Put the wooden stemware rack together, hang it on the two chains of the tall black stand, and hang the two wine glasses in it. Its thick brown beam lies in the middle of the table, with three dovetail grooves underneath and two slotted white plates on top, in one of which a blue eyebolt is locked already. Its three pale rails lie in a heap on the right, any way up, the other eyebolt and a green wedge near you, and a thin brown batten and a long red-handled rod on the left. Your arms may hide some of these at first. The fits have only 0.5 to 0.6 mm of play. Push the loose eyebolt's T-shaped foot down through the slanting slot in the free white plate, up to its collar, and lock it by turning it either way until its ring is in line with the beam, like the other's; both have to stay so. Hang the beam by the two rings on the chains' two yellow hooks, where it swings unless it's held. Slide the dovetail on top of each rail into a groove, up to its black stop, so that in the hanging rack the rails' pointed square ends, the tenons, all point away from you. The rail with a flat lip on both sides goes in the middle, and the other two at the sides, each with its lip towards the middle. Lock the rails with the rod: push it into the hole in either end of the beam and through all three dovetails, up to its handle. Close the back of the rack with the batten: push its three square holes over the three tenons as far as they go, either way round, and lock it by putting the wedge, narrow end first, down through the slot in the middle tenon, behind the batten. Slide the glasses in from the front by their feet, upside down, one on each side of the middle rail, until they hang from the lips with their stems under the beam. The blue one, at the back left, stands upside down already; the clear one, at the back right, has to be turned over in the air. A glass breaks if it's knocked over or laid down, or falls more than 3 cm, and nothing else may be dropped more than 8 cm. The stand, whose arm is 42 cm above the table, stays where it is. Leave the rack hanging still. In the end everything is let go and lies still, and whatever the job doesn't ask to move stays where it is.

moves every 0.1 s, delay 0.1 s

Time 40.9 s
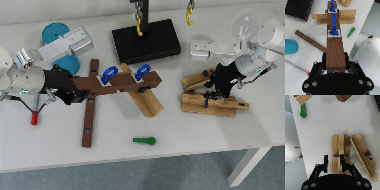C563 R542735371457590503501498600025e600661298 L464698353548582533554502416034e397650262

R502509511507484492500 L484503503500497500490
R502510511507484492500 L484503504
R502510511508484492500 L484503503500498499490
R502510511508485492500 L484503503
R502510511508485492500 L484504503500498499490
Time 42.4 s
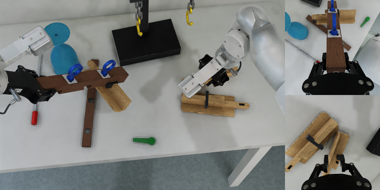C563 R544746386481597516433476570025e581662304 L445702356544582537561503421034e393652256

R500503503502495498500 L496503500
R500503502501497498500 L497502500
hold
hold
hold
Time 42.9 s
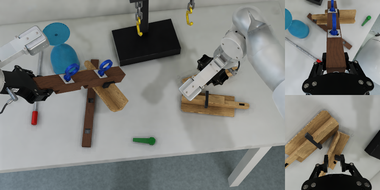C563 R543746387482597517430475567025e580663304 L444702357544582537561502421034e393652256

hold
hold
hold
hold
hold
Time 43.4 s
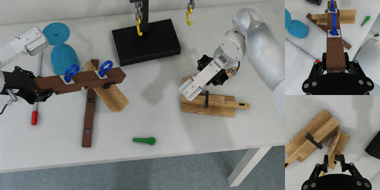C563 R543747387483597517430476567025e579663304 L444702356545582536561502421034e393652256

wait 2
R500504500
R500509501
R498515502
R498517502
R498516502499499500500
R499509502e491512501
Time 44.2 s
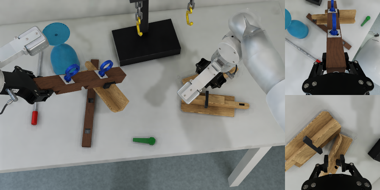C563 R543753387483597516429476566025e576667304 L444702356545582536561502421034e393652256

R499507502
R498506501
R497508501
R497507501
R498505501
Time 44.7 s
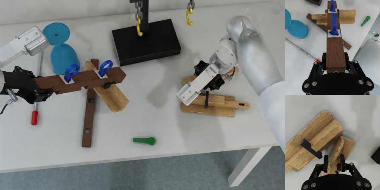C563 R543757388483597516429477567025e572672304 L444702356545582536561502421034e393652256

R499504501
R498505501
R498504501500500501476
R499502501500500501476
R499500500500500501486
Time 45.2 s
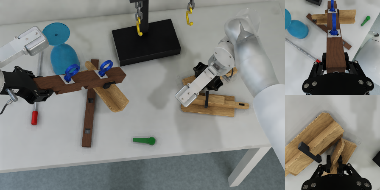C563 R543759388483597516429476567006e570675304 L444702356545582536561502421034e393652256

R498500499500500501495
R499499500500500500495
R499499500500500500495
hold
hold
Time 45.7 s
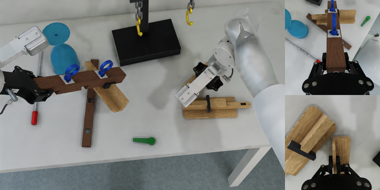C563 R542759388483597516429477567006e570674304 L444702356545582536561502421034e393652256

hold
hold
R499495501
R498491501502500500495
R496484501504500501495e524476500
R496478500505500500495
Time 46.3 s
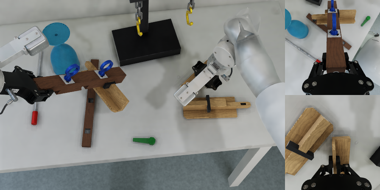C563 R541756389482597519430474566006e574670304 L444702356545582536561502421034e393652256

R492472500506499500495
R490469500507499500495
R491469499507499500495
R490471498506498500495
R486480494504495500495
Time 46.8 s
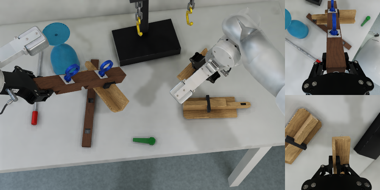C563 R537741388481594530430466563006e583657303 L444702356545582536561502421034e393652256

R482488490502492500495
R476500484498488499495
R473507480496485498495
R481507486497490498495e494507503
R483509487497490499495e493509503
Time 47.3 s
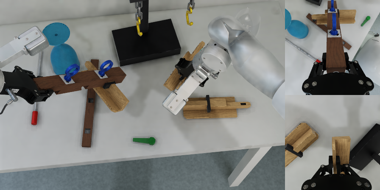C563 R527740381478595524418469549006e582654303 L444702356545582536561502421034e393652256

R476512482496487499495
R480511485497489499495
R481512485496489498495
R478514483496486498495
R480511485497489499495
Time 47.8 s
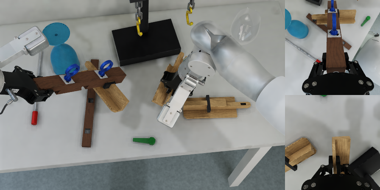C563 R515746372476596511408473530006e575659304 L444702356545582536561502421034e393652256

R486511489497492499495
R486513489497492498495
R489512491498494499495e492514502
R496512496499497499495e498514501
R497514497
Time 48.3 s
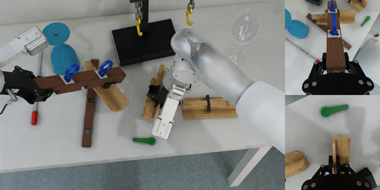C563 R511751368476597507406476522006e570663304 L444702356545582536561502421034e393652256

R497516497
R499514499
R501512500
R501511499
R500510499
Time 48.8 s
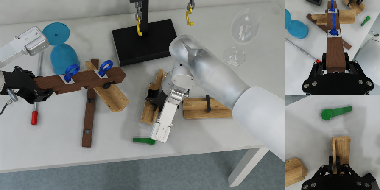C563 R510756368476597506406475522006e569667305 L444702356545582536561502421034e393652256

R501509499
R501507499
R501507499e501510500
R500507499e501511500
R498505498
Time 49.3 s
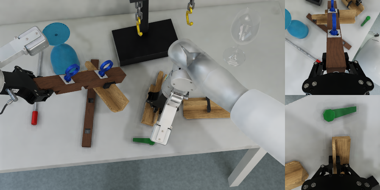C563 R510759368477597506405476522006e569669305 L444702356545582536561502421034e393652256

R499504498
R500504498
R500504497
R500504497
R500504497
R500504497
R500504497
R500504497
R500504497
R500504497
R500504497
R500504497
R500504498499499500514
R500504497499499500514
R500504498500499500511
